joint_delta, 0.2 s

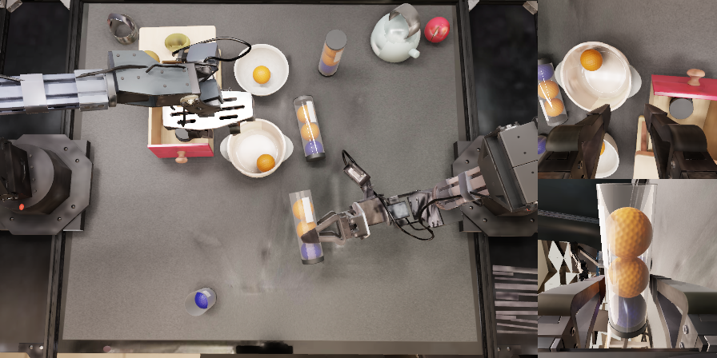R joints 15 24 61 1 -80 80, -108 -63 92, -24 97 -10, 17 -6 -98, 41. L joints 13 2 18 1 63 -81, 81 94 132, 2 -13 -99, -8 99 -13, 36. Camera -155 9 943, 18 0 -98, 0 -100 0

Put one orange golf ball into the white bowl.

R500500500500500500459 L493535473467476492499
